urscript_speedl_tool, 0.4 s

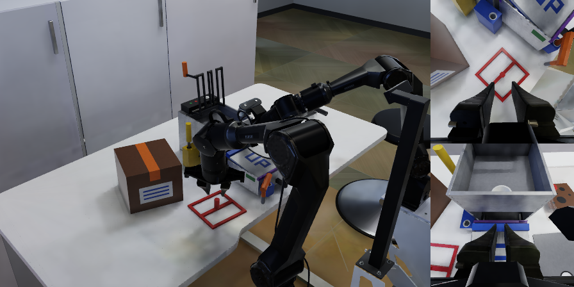R 90 663 1100, -45 75 49, 74 1 67, 12. L 4 674 892, 5 93 37, 99 0 -14, 31. Camera 762, 0 52 86, 100 0 0

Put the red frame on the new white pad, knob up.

speedl(in_tool([-0.010, -0.003, 0.020, 0.01, -0.15, 0.00]), a=5) # right
rq_move(254) # right
speedl(in_tool([0.000, 0.000, 0.000, 0.00, 0.00, 0.00]), a=5) # left
rq_move(179) # left
